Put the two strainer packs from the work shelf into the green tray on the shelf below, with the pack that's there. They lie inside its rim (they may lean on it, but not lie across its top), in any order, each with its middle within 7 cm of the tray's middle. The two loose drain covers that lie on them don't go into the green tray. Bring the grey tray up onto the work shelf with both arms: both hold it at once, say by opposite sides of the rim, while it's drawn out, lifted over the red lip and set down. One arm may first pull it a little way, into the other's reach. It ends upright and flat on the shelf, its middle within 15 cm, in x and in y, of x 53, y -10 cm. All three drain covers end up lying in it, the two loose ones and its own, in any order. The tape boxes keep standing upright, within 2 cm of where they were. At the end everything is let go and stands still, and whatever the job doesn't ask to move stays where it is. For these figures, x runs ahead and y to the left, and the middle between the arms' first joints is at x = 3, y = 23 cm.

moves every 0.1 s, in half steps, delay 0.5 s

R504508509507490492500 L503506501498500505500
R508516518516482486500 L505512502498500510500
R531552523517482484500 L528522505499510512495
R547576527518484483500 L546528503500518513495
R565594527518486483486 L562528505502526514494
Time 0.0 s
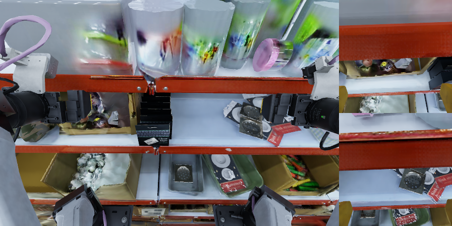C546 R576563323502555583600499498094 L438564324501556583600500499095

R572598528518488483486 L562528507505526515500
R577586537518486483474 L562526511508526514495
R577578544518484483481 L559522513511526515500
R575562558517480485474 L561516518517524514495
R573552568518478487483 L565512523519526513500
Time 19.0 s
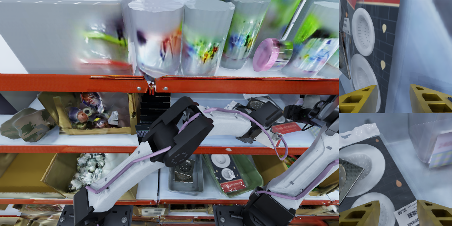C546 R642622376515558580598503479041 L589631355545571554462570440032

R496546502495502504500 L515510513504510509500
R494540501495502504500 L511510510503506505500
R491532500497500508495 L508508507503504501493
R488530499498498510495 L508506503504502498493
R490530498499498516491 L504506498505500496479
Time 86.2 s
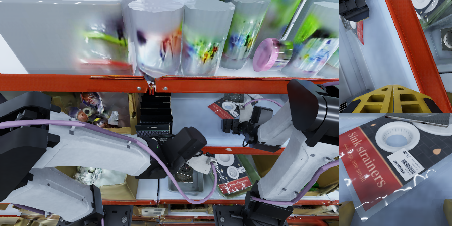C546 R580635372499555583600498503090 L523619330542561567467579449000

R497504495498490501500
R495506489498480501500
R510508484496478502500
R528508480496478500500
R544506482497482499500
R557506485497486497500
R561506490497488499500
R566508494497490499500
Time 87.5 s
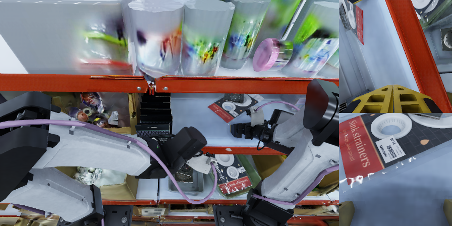C546 R588635367483556581598501519090 L523619330542561567467579449000

R573502519
R567498522504500498500
R562496524505502496500
R539492508497514512496 L516500515502502499500
R523490494488524527500 L531500530
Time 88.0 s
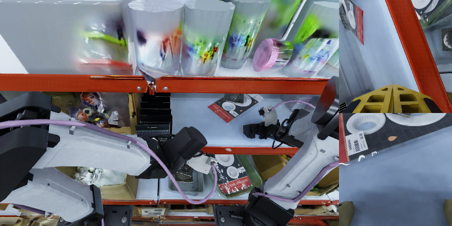C546 R601635368478556580597501525090 L523619330542561567467579449000

R524474489486544546484 L554504561503500501500
R529460487482560561486 L574504589503496501500
R533452491483572574475 L587502614505494497500
R539448498485580577482 L591506621507494497500
R548442513493584580475 L592512623507494497500
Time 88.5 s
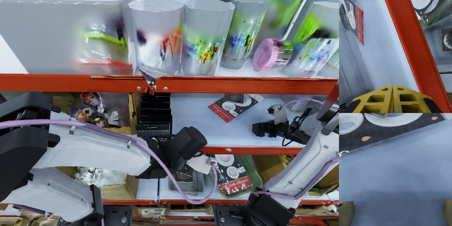C546 R610635370477556579596502526088 L524620330543561567467579449000

R557434524497588580483 L592516623507496497500
R565438536503592582475 L586516621507496497500
R573438544507594583483 L583518618509496496500
R575436558516592574478 L575520611509498496500
R579432572525590563486 L568524605509498496500
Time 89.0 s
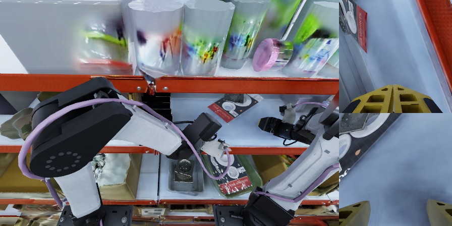C546 R612632365480560578590542491053 L537624347538562568466578448000

R553450577526576552489 L558522592507498497500
R523472575523564545495 L553520586507498497500
R499488564519542533492 L538518568505498497500
R491494553516528521500 L526518552504498498500
R512478545518520505500 L509520533
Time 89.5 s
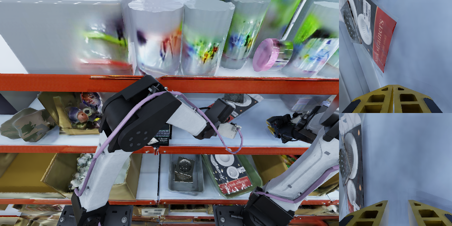C546 R616632365489561578539575447015 L554628369538557573471582451000

R525464541520516495500 L503520521
R527466536518512492500 L498520514
R528466533517508490500 L497518512
R526466532517508490500 L497518512
R526466532517506488500 L497518512
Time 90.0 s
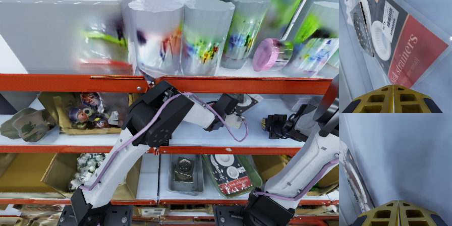C546 R613636371494560579499580439000 L564629382539552576475585455000

R525466530517506488500 L497516512
R523468527517504488500 L495512509
R521468526515502489500 L497504503
R516470521513500490500
R512476517509498491500 L504496498
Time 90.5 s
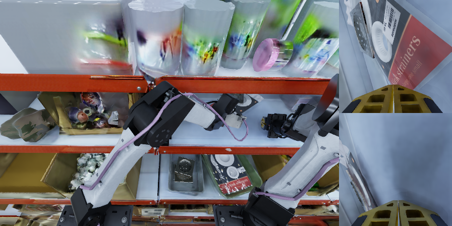C546 R613635372495560580495580440000 L565630383539552576475585455000

R506486508506498495500 L504496498
R501494502 L504496498
L502498499
hold
R497502497
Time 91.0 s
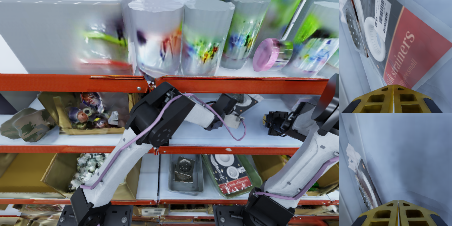C546 R616633375500556583496583444000 L564632385538553576474585454000

hold
R497502497
hold
R497502497
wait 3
L492488488501500497500
L484480479502500495500
R486506478488510503500 L460472452
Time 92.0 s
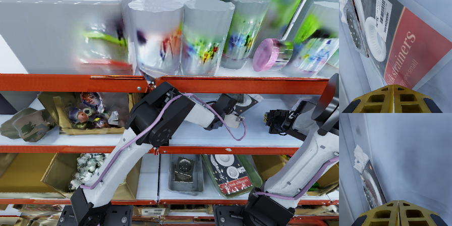C546 R617631376500554584498584446000 L564632385538553576474585454000

R470512459477518506500 L443452434502500495500
R442498445472526506500 L431432417501502493500
R426474444475532503500 L431426411501502493500
R403470456478532501500 L424430407500502491500
R390480467478532501500 L419440405501502493500
R379496485481526502500 L415450407499502494500
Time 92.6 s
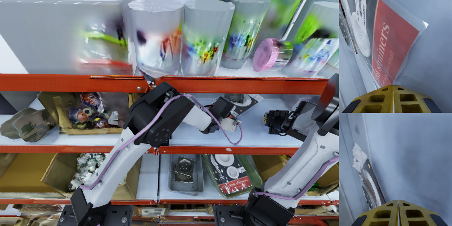C546 R615633375500556583498583444000 L559635381537555575472583452000

R377504495483520501500 L416456409500502496500
R392512505487518500500 L435458426501502493500
R407518514489518501500 L449462442501502493500
R426524521491514500500 L472472467501500493500
R436528529493510499500 L485484481
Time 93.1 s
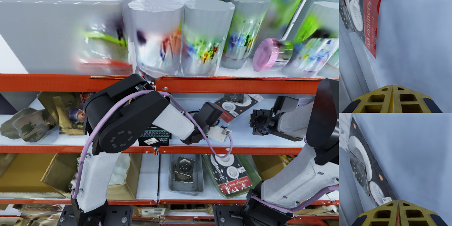C546 R592628368505565576494576435000 L541627362538558572469581451000

R461528529495510498500 L492492488
R481524526497510497500 L492496488
R501518522498512496500 L492496488
R508512518501512497500 L492496488
R508504514501510497500 L496494491
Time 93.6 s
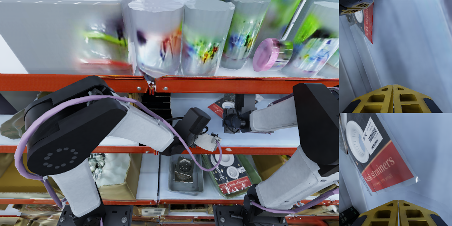C546 R566632370502572570496570429000 L531621351540558571469582451000

R508504507501510497500 L498490496
R508504503498510496500 L499492498
R508504503498510496500
R508504503498508496500
R508504503499508498500
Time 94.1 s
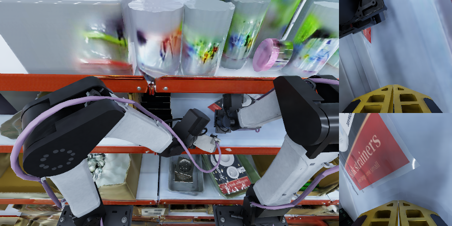C546 R560637373501574567496567426000 L530622349540558571469581451000

R507504501499508498500
R506504499497506499500
R504504498
R504504498
R503504497
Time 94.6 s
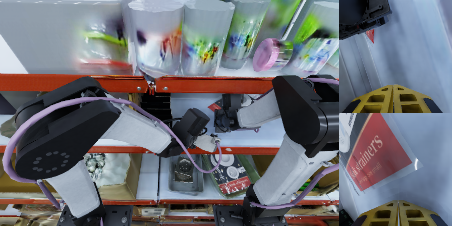C546 R561637374503574568495568426000 L530620349541557571471582451000

R500504496
R500504496
R500504496
R500504496
R500504496
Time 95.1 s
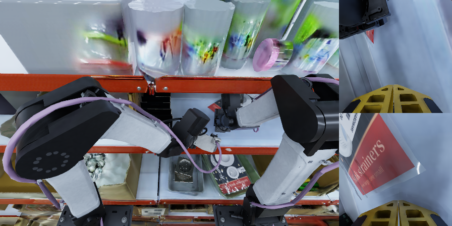C546 R561637374505574568493568427000 L530620349541557571471582451000

R500504496
R504504498497496499500
R506504499497494499500
R514504502500490500500
R520504504500486500500
R530504499500482500500
R533504491500478500500
R537504485500476500500
R538504478500476500500
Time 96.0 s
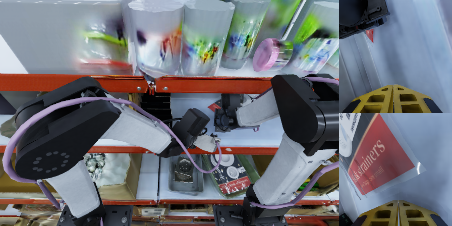C546 R561637374505574567494567426000 L530620349540557571471582451000

R540506473497474499500
R543506469497474499500
R546506470497476499500
R544506471496476500500
R544506476496476500500
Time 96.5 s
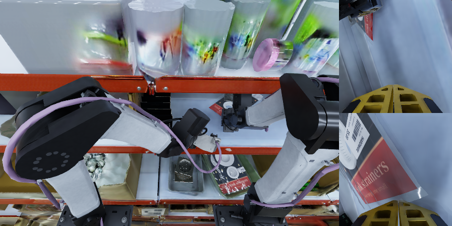C546 R570637375500574568498568426000 L530620349540557571471582451000

R544506482496478500500
R545506488498478501500
R544506495498480501500
R544504500500482500500
R543504502500486500500
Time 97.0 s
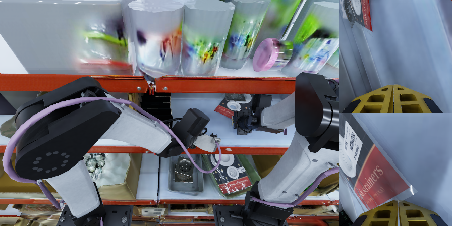C546 R581637372494574567504568426000 L530620349540557571471582451000

R536502506502490499500
R531500506503492497500
R517500503503494497500
R510500502504494498500
R505500502
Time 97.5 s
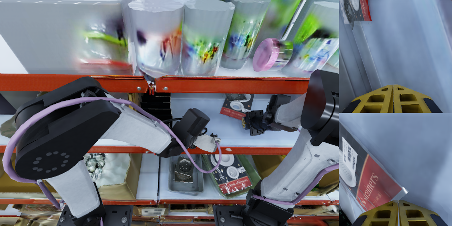C546 R592637371489574566509567426000 L530620349540557571471582451000

R505500502
R505500502
R504500500
R504500500
hold
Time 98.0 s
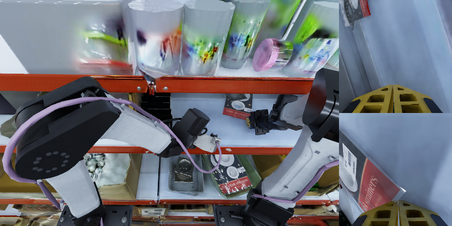C546 R596637372488574566510567426000 L530620349540557571471582451000

hold
hold
hold
R500496496503498497500 L508504512487476475500
R499490489507494497500 L514506522473452451500
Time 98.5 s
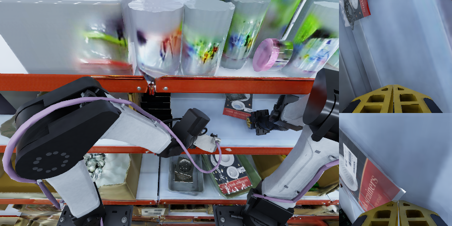C546 R597637372486574566511568427000 L530620349540557571471582451000

R501484478510478482514 L536510541460432428514
R502480466514462469506 L556514556455420415505
R512474468517444450509 L569518565454414409506
R519472474519432436500 L569522565452412405500
R530464493522424424515 L569530563452412405512
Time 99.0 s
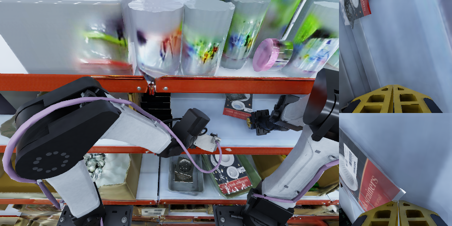C546 R597637372486573567512568428000 L530621349540557572476582448000

R539462504525424416511 L568534561450410404508
R532468521523426417513 L566538562450410404512
R519478533522428419507 L563540561450410404508
R499488547517442437508 L557542562449412407512
R488496550512454455505 L553546564448414410508
